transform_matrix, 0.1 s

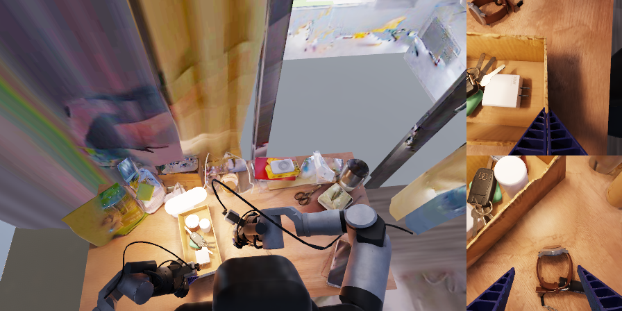R 363 -14 86, 27 40 -88, 83 -56 0, 79. L 209 156 65, 14 -63 -76, -98 -22 0, 3. Camera 52 11 1235, 49 -2 -87, -8 -100 -2
right matrix: 0.492 0.827 0.272 0.363 0.724 -0.562 0.400 -0.014 0.484 0.001 -0.875 0.086; gripper: 0.079
left matrix: 0.169 -0.975 0.142 0.209 -0.746 -0.221 -0.628 0.156 0.644 0.000 -0.765 0.065; gripper: 0.003

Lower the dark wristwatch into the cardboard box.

right matrix: 0.496 0.824 0.272 0.365 0.722 -0.566 0.397 -0.022 0.481 0.000 -0.876 0.083; gripper: 0.080
left matrix: 0.169 -0.975 0.142 0.209 -0.746 -0.221 -0.629 0.156 0.645 0.001 -0.765 0.066; gripper: 0.000
